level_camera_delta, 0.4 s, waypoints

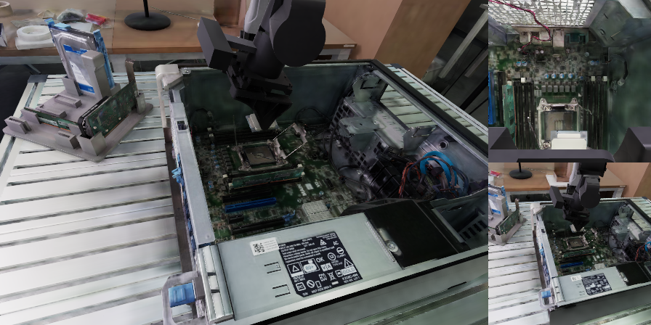R 67 284 398, -26 97 -1, -28 -6 96, 39. Camera 398, 8 71 70, 99 -11 0

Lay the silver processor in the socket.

R505535491499501498494
